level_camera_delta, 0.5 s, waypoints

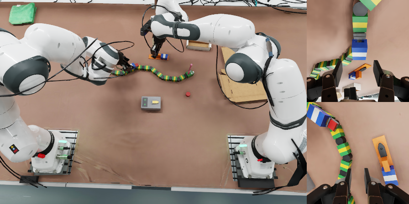R 5 1003 668, -16 96 -25, 44 29 85, 26. L -145 1011 614, 46 86 24, -48 1 88, 56. Camera 1094, -1 94 35, 100 1 0

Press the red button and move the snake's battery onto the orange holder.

R429513488495535501501 L500500500500500500499
